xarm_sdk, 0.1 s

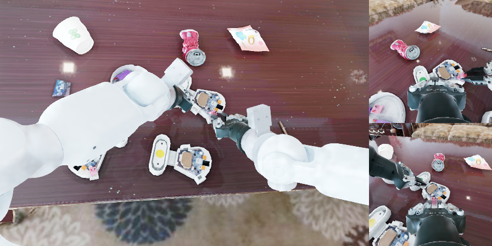R 563 -79 36, 68 19 -71, 26 -97 -1, 15. L 632 -26 21, 42 -53 -74, -78 -63 0, 0. Camera 156 200 866, 41 -21 -89, -10 -98 19
right.set_servo_cartesian([563.3, -79.4, 36.2, -179.5, -45.1, 14.7])
right.set_gripper_position(129)
left.set_servo_cartesian([632.0, -25.8, 21.1, -179.9, -42.4, -51.3])
left.set_gripper_position(0)

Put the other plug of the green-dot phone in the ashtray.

right.set_servo_cartesian([564.3, -80.5, 39.8, -179.6, -45.0, 14.6])
right.set_gripper_position(0)
left.set_servo_cartesian([630.7, -24.4, 18.6, -180.0, -42.1, -51.2])
